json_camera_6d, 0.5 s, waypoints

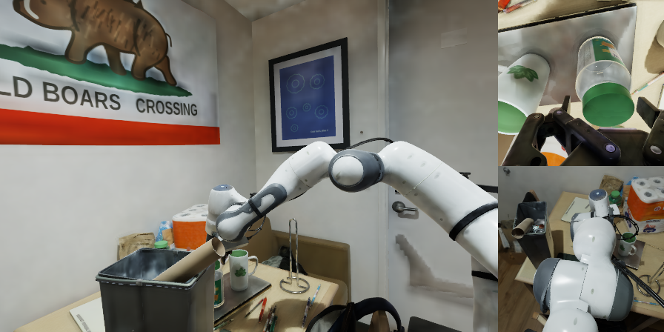R -143 398 942, -16 94 30, -81 5 -59, 88. Camera 602, -3 -100 -5
{"arm": {"position": [-0.143, 0.398, 0.942], "rotation": [0.570, 0.338, -0.749, -0.806, 0.055, -0.589], "gripper": 0.088}}

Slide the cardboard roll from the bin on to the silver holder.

{"arm": {"position": [-0.131, 0.327, 0.918], "rotation": [0.586, 0.335, -0.738, -0.794, 0.055, -0.606], "gripper": 0.088}}
